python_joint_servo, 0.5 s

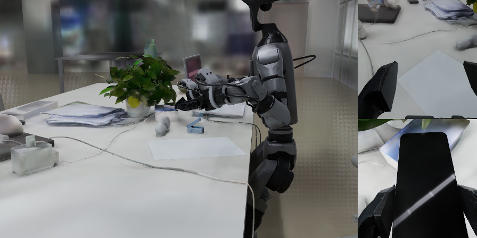R joints -30 -29 25 -9 74 17 -79, 344 -201 69, 67 -44 -60, -58 -82 -4, 71. L joints 3 26 61 -36 -10 55 -73, 229 279 169, 89 -36 -29, -36 -93 5, 80. Camera 25 1381 373, 20 -95 -22, -98 -21 0
right.servo_j([-0.518, -0.504, 0.441, -0.150, 1.292, 0.304, -1.383])
right.gripper.move(0.071)
left.servo_j([0.047, 0.460, 1.062, -0.636, -0.176, 0.955, -1.271])
left.gripper.move(0.080)

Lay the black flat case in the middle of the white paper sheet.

right.servo_j([-0.496, -0.470, 0.407, -0.182, 1.257, 0.338, -1.399])
right.gripper.move(0.031)
